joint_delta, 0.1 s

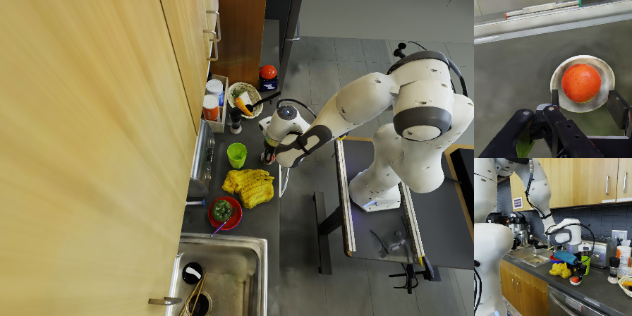R joints 27 10 -40 -151 24 166 -25, 434 -130 171, 10 -2 -99, 18 98 0, 53. Camera 532 422 1226, 3 -45 -89, -100 -6 -1

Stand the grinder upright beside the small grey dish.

R563444410493366468597499
